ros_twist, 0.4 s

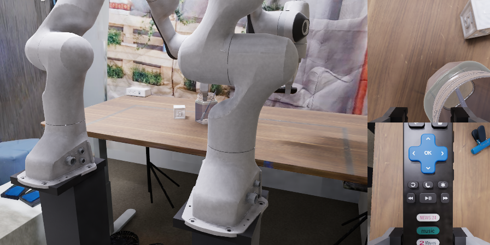R 473 -322 205, 1 0 -100, 100 4 1, 41. L 592 29 123, -2 2 -100, 96 27 -2, 38. Camera -679 -429 417, 88 39 -29, 40 -92 0

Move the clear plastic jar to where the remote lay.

right_twist: {linear: {x: 0.000, y: 0.000, z: 0.000}, angular: {x: 0.00, y: 0.00, z: 0.00}}
right_gripper: {position: 0.000}
left_twist: {linear: {x: 0.001, y: 0.002, z: 0.001}, angular: {x: 0.00, y: 0.00, z: 0.00}}
left_gripper: {position: 0.044}
